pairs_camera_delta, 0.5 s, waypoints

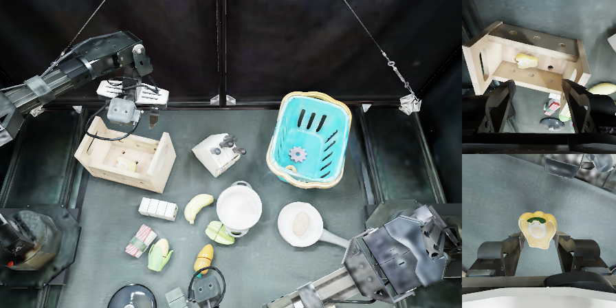R -3 391 683, 11 40 91, -94 34 -4, 40. L -235 -78 794, -18 65 74, 98 15 12, 62. Camera 850, 1 -44 -90

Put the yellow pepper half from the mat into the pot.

R: position x=+2 y=-88 z=+8 rotation rx=+3.0 ry=-15.1 rz=-31.2 grip=-40 | L: position x=+0 y=+0 z=+0
